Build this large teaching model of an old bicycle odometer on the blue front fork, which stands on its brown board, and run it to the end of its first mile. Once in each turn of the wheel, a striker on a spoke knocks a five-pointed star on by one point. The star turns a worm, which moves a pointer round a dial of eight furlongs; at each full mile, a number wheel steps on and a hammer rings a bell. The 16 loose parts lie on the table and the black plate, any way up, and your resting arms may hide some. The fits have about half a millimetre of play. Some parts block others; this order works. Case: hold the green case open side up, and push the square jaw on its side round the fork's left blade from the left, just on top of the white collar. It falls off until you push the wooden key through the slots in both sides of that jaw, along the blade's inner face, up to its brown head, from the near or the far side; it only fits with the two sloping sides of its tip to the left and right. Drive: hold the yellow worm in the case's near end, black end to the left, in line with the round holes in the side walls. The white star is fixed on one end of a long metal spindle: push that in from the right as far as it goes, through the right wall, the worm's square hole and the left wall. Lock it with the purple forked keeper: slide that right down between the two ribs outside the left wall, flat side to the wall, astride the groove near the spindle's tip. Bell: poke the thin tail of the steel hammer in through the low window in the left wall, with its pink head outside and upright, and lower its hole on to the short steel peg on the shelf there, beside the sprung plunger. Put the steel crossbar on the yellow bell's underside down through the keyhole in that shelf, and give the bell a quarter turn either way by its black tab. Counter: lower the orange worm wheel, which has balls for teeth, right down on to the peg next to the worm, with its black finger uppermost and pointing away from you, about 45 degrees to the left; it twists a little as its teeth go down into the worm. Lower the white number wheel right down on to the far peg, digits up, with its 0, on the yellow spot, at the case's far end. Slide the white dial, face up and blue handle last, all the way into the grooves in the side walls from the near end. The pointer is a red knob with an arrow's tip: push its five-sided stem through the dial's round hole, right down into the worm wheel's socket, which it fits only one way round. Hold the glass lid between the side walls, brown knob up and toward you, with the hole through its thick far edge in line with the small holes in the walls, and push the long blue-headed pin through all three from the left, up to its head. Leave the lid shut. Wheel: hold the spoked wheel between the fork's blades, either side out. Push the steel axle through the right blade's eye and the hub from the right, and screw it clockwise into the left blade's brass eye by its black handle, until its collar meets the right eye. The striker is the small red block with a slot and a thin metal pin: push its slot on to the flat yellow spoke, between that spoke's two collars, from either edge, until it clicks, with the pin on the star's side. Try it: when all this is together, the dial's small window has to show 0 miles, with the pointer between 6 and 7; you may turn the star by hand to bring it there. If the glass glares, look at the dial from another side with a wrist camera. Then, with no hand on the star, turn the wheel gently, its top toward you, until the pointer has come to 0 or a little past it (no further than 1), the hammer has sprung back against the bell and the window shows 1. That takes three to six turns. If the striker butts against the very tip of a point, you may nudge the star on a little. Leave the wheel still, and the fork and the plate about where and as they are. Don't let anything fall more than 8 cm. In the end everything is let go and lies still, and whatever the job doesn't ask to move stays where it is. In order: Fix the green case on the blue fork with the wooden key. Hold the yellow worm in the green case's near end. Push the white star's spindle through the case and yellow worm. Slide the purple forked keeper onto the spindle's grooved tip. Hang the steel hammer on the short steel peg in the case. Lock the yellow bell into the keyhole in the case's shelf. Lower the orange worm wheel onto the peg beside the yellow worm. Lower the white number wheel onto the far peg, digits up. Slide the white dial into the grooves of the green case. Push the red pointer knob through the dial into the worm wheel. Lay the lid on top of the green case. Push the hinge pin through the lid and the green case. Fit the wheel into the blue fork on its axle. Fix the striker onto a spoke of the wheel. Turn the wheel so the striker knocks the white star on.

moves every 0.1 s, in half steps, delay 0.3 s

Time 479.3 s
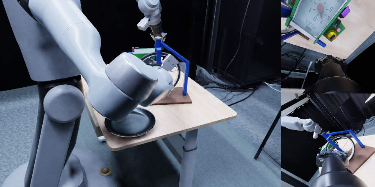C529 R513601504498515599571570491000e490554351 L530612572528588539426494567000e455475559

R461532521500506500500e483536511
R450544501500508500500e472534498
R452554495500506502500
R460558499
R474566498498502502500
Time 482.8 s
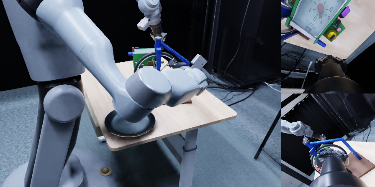C529 R534607517485516598572570500000e498570371 L530612572528588539426494567000e455475559

R492494501
hold
hold
hold
hold
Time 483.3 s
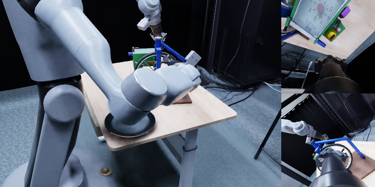C529 R529604517486515598572570499000e496569368 L530612572528588539426494567000e455475559

hold
hold
hold
R508498471
R516496443
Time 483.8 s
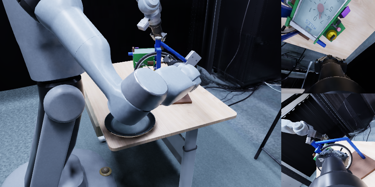C529 R529604517486515598572570499000e496568367 L530612572528588539426494567000e455475559

R519498451
R484496467500504500500
R452492467500508500500
R442494468500506502500
R435492484502506502500e457494461
R429494495502510500500e456498465
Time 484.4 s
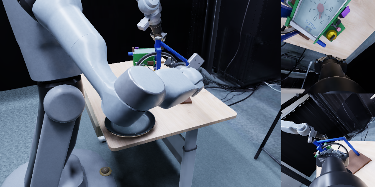C529 R530603506489516598572569497000e493564360 L530612572528588539426494567000e455475559

R418496497500508502500
R442496498500504502500
R466500528
R478508556500502500500
R476510562
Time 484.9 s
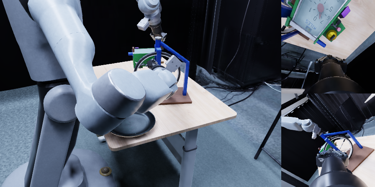C529 R514602503497516599571570491000e483562351 L530612572528588539426494567000e455475559

R478514556502502500500e492552537
R470530528500506500500e477542520
R456544505500508502500
R458554497
R460558499500504502500
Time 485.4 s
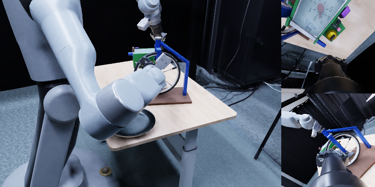C529 R508605514500515599571569489000e482570356 L530612572528588539426494567000e455475559

R478564497
R484570497
R500572498
R510572499e484534525
R524568500498496500500e490532529
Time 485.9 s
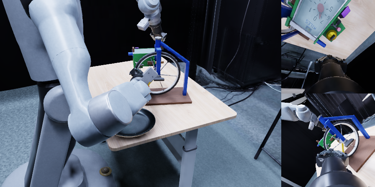C529 R500618514505515599570570486000e476576358 L530612572528588539426494567000e455475559

R534566502498494500500
R550558503498494500500
R554550504498494500500
R562538504498492498500
R564532504500490500500
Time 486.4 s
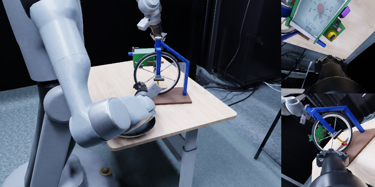C529 R504634514501515599571570489000e475583364 L530612572528588539426494567000e455475559

R573518505500492498500e531512548
R573514505498492498500
R575494507498490500500
R574486505498490500500
R567474506500492498500
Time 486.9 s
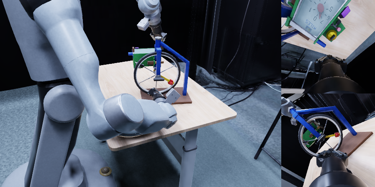C529 R518642516492515599571570495000e483586375 L530612572528588539426494567000e455475559

R559468506500492498500
R549456507500492500500
R544448505498494500500
R532440504e514488503
R524434502502496498500e508490493
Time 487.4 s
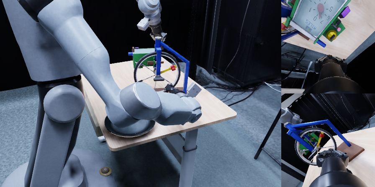C529 R534635517484515598572570501000e493583383 L530612572528588539426494567000e455475559

R508430503
R498430502
R486430501500502500500
R474434502500504500500
R468452500
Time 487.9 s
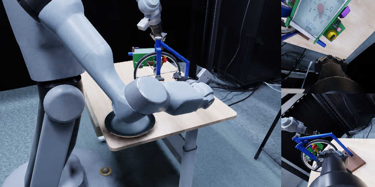C529 R540621517481516597572570503000e496580382 L530612572528588539426494567000e455475559

R468464500502500500500
R474472500502504500500
R472476498
R468476498500502500500e494484472
R470476498500504500500e494482470
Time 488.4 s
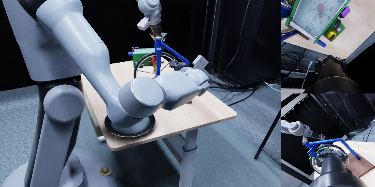C529 R535608517485516598572570500000e494577374 L530612572528588539426494567000e455475559

R478488499
R488496503
hold
hold
hold
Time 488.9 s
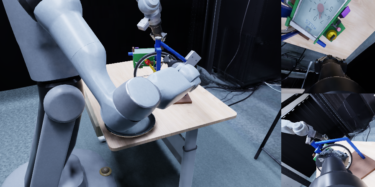C529 R530603517487515598572570498000e491575369 L530612572528588539426494567000e455475559

hold
hold
hold
hold
hold
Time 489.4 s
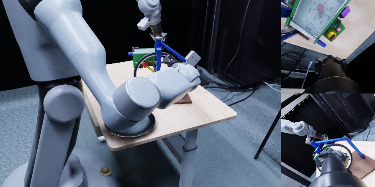C529 R529604517487515598572570498000e491575369 L530612572528588539426494567000e455475559

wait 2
R508498471
R516496443
R517498451
R486508463
R457516461500506500500
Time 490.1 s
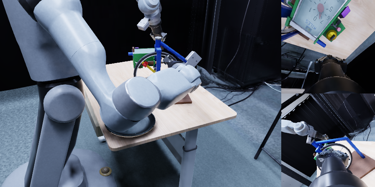C529 R530603513487515598572570499000e491574367 L530612572528588539426494567000e455475559

R458518465500506500500
R447518483500506502500
R439522492500508500500
R425530493500508502500
R452520495
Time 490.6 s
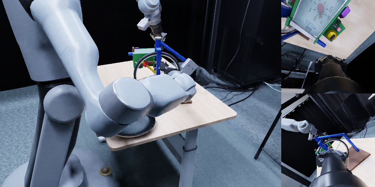C529 R525606504491515598572569495000e485569357 L530612572528588539426494567000e455475559

R452520495500504502500
R447524493500508498500
R425532493498508502500
R452518495e465508488
R457518511500504502500e466524502
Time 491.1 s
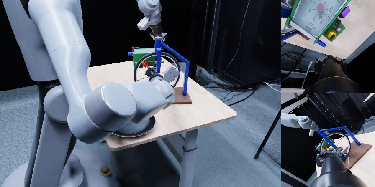C529 R513612502499515599572569490000e477570352 L530612572528588539426494567000e455475559

R456524527502508500500
R457518521
R482510533
R504508556
R503526548
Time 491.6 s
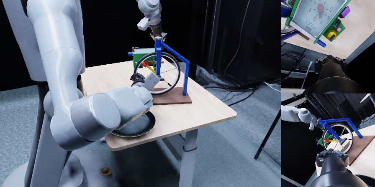C529 R500619505504515599570570486000e470574352 L530612572528588539426494567000e455475559

R506548524
R514564507498498500500
R522562503
R538560499498496498500e500526532
R542558501498494498500e506526538
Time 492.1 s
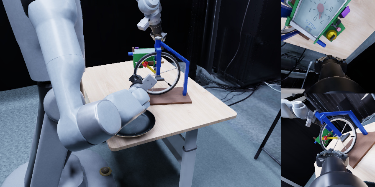C529 R499625514504515599570570487000e469582360 L530612572528588539426494567000e455475559

R558548502498496500500
R562542502498494500500
R564530502498492500500
R566524502498490500500
R570510503498490498500
